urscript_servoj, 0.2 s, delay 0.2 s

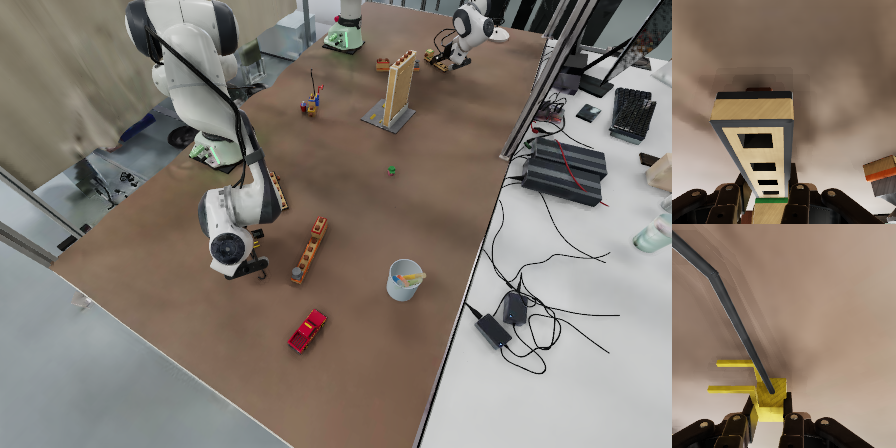R joints -28 36 -15 -110 7 106 -8, 320 -823 25, -47 39 -79, -63 -77 -1, 25. L joints -8 48 1 -90 16 95 15, 498 543 21, -62 34 -71, -48 -88 -1, 32. Camera 850 -1135 850, -29 50 -82, 87 49 -1
servoj([-0.4972, 0.6344, -0.2601, -1.9146, 0.1236, 1.8540, -0.1433]) # right
rq_move(182) # right
servoj([-0.1444, 0.8389, 0.0181, -1.5721, 0.2814, 1.6557, 0.2578]) # left
rq_move(162) # left

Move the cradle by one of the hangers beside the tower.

servoj([-0.4479, 0.4941, -0.2796, -2.0188, 0.1273, 1.8753, -0.1167]) # right
rq_move(255) # right
servoj([-0.0905, 0.7346, -0.0246, -1.6336, 0.2673, 1.6760, 0.3443]) # left
rq_move(255) # left
